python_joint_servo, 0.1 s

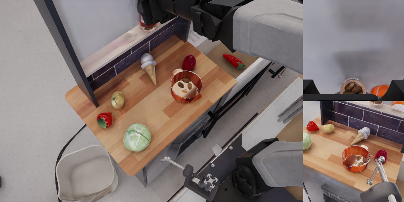R joints -8 75 51 0 -2 -1, 400 -53 301, 91 -9 -40, -10 -99 0, 41. Camera 79 217 679, 34 -30 -89, -65 -76 1
arm.servo_j([-0.148, 1.309, 0.882, 0.009, -0.043, -0.018])
arm.gripper.move(0.041)

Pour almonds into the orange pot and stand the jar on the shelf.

arm.servo_j([-0.152, 1.337, 0.868, 0.037, -0.055, -0.022])
arm.gripper.move(0.000)
